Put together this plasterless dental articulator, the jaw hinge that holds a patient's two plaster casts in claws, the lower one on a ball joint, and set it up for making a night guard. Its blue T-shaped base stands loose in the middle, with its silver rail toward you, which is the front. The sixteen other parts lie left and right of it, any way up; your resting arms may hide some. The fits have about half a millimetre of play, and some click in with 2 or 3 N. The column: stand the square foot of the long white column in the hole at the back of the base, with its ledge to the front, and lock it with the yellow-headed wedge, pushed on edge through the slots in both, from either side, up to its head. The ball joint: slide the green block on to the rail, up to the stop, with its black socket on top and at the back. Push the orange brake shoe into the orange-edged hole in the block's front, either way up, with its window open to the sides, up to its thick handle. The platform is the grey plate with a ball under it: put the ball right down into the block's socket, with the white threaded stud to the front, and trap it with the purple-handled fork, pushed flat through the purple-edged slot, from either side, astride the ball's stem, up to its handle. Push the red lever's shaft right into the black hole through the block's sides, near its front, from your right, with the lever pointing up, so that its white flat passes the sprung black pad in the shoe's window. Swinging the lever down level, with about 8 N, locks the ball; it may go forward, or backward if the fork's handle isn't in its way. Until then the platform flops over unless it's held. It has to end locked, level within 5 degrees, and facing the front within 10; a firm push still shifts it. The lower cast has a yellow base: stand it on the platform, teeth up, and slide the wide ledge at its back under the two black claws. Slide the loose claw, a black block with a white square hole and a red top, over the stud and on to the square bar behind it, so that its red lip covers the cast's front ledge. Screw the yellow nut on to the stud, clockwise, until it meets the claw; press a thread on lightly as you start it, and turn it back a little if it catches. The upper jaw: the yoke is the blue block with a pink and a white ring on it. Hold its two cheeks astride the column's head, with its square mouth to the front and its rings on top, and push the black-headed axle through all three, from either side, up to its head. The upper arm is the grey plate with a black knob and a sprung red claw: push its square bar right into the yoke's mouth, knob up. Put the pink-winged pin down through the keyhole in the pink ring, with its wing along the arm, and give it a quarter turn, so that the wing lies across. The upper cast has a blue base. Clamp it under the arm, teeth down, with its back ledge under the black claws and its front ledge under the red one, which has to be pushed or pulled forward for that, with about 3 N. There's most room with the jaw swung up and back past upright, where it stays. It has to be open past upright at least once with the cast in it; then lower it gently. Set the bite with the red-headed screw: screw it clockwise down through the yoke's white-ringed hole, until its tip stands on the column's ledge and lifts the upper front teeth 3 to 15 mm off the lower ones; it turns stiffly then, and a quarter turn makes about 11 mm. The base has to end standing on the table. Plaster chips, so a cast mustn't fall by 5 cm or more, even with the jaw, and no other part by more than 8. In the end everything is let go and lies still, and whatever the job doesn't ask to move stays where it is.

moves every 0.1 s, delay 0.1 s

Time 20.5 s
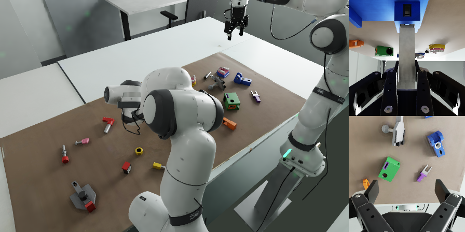C545 R586630531509599494583496556087e649578441 L493682469571548551441500581029e507593350

L500508500
L500506500
L500505500
L500504500
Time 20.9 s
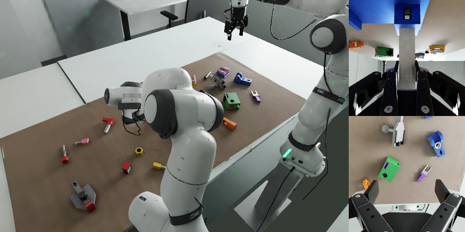C545 R586630531509599494583496556087e649578441 L493683469571548552441500581029e507594351

L500504500
L500504500
L500504500
L500504500
L500504500
L500504500
L500504500
L500504500
L500504500
L500502500500500500490
L500500500
L500500500500500500514
L500501500500500500512
L500501500500500500512
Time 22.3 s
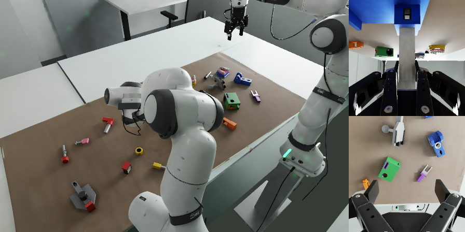C545 R586630531509599494583496556087e649578441 L493683469571548551441500581032e507594351

L499499500500500500507
L496494501
L495489502
L496488502
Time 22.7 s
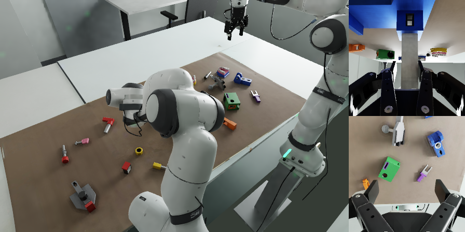C545 R586630531509599494583496556087e649578441 L494686469571549550442501581041e508595352

L497489501
L499491500
L501493499
L502495499
